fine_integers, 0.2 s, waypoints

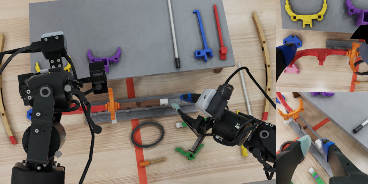R 282 -96 129, 59 69 -43, 76 -65 -1, 20. L 354 137 157, 38 1 -92, 5 -100 1, 99. Camera 130 14 824, 26 -3 -97, -12 -99 0
28211,-9646,12869,-21160,-9696,-13382,1978,35365,13668,15673,-30784,-833,-6125,9858

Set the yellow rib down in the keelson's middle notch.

28199,-9628,12860,-21159,-9681,-13381,1976,37236,15351,15564,-30814,-963,-5875,9960
